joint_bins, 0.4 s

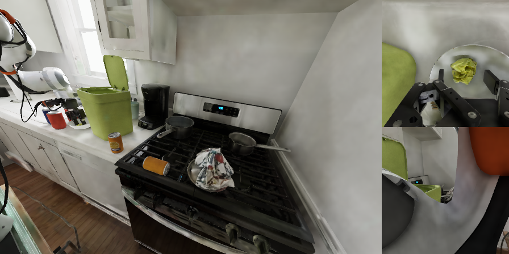R joints 27 25 21 -107 -26 116 49, 436 376 34, 1 -30 -95, -22 93 -30, 68. Camera 139 -589 438, 82 37 -44, 46 -88 10

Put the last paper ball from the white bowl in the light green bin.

129 128 127 127 127 130 129 78
